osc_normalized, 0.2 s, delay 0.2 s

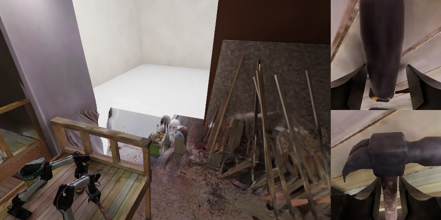R 270 -267 57, 2 2 -100, 89 -46 1, 29. L 437 49 17, 1 0 -100, 62 -79 1, 64. Camera -380 -1108 1363, 84 30 -45, 34 -94 0

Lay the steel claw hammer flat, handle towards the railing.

[-0.017, 0.096, 0.024, -0.001, -0.011, 0.140, 1.00, -0.021, 0.055, 0.199, -0.039, -0.093, 0.005, -0.49]
